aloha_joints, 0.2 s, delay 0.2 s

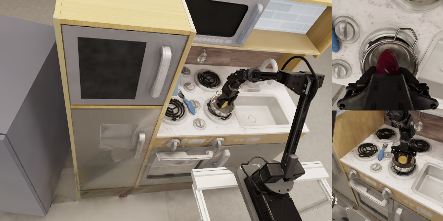R joints -1 32 11 1 46 -19, 347 -7 59, 0 -1 -100, 29 -96 1, 38. Camera -188 505 767, 56 -29 -78, -19 -96 22
[-0.017, 0.550, 0.198, 0.009, 0.796, -0.324, 0.74]

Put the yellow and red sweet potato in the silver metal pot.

[-0.030, 0.582, 0.192, 0.018, 0.786, -0.340, 0.00]
